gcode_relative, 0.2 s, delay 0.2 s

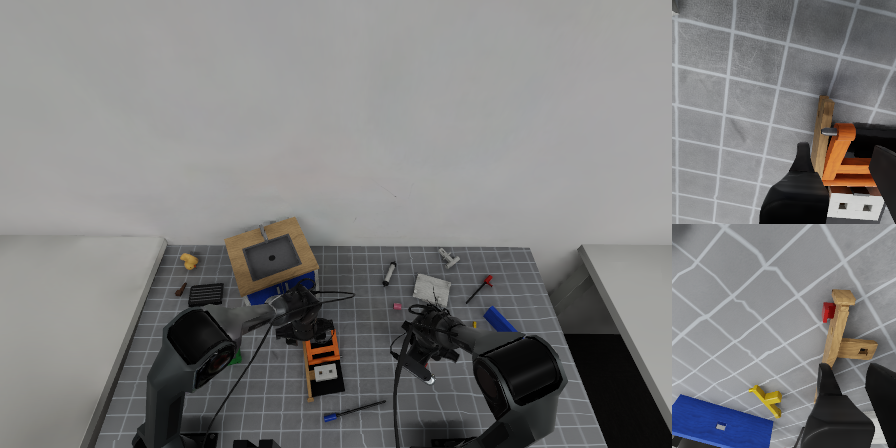R 243 -262 72, 12 -24 -96, 63 77 -11, 29. L 268 53 54, 0 1 -100, 18 -98 -1, 46. Camera -78 -27 965, 63 1 -78, 1 -100 0

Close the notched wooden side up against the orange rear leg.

T1 G91 G1 X1.8 Y-1.9 Z-10.2 A0.5 B-0.6 C-0.1 S29.3
T2 G91 G1 X-0.4 Y-0.2 Z-7.7 A0.0 B0.0 C0.0 S46.4
